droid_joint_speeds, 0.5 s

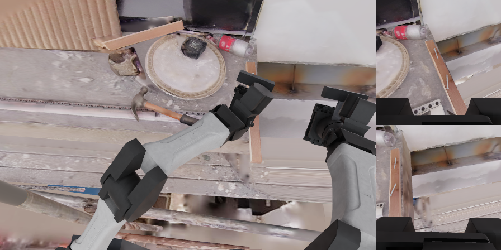R joints -21 89 65 -23 -8 -8, 377 -356 133, 68 -12 -72, -18 -98 0, 26. L joints -46 130 108 -18 -22 -15, 452 -164 103, 76 -25 -59, -33 -94 -3, 26. Camera 24 -22 813, 46 2 -89, 8 -100 1

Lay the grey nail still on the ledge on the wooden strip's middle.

[0.00, 0.00, 0.00, 0.00, 0.00, 0.00, 0.65, 0.00, -0.01, -0.01, 0.02, 0.01, 0.00, 0.65]
